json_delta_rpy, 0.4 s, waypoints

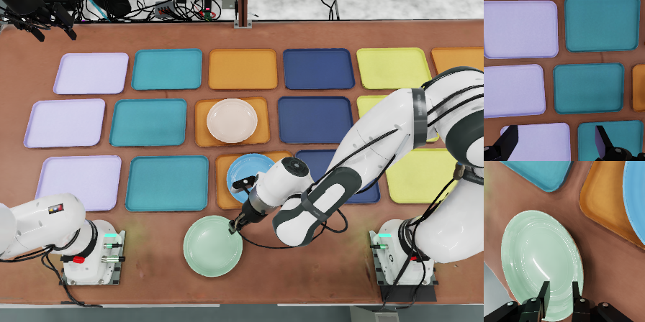R 33 35 74, -30 44 -84, 45 -72 -54, 29. L 504 521 417, 2 -7 -100, -1 -100 7, 89. Camera -102 10 1043, 36 1 -93, 0 -100 -1

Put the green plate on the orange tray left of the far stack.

{"right": {"position": {"x": 7.7, "y": -26.0, "z": -2.6}, "rotation": {"roll": -2.5, "pitch": -2.5, "yaw": -1.6}}, "left": {"position": {"x": -4.4, "y": 12.9, "z": 19.1}, "rotation": {"roll": 3.8, "pitch": 1.2, "yaw": 2.0}, "grip": 1.00}}
